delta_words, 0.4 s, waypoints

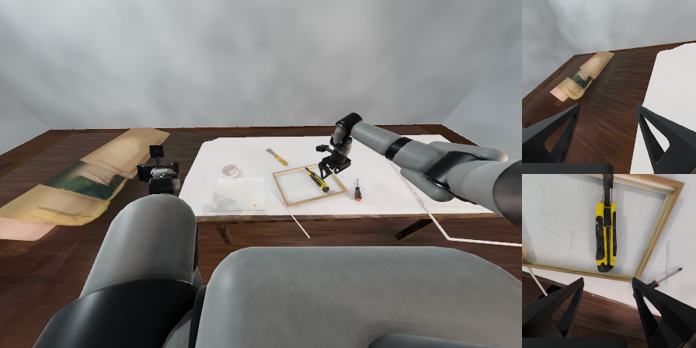R 309 492 464, -1 100 0, 90 1 43, 75. L -452 436 463, -56 35 75, 82 34 45, 89. Base. Camera 593, -1 72 69, 100 2 0

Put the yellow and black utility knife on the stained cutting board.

R left 1 up 1 tipnear 1 L right 0 tipnear 1 B520501501
